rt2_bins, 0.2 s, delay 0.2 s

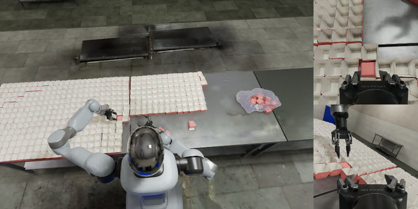R 463 69 147, 74 62 -24, 67 -65 36, 78. L 529 281 86, 13 -42 -90, -99 -2 -14, 48. Camera -186 -28 1428, 52 -4 -85, -7 -100 0

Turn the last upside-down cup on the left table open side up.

0 128 128 128 128 128 128 54 131 129 126 128 128 129 133
